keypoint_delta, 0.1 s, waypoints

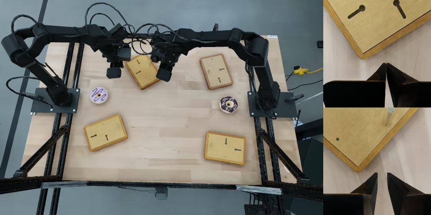R 8 832 461, -25 96 7, 29 1 96, 12. L -202 840 474, 21 98 0, -2 0 -100, 0. Camera 884, -1 95 30, 100 1 0

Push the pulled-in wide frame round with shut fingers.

R494507500506501510500501489 L498507501506499499505499499
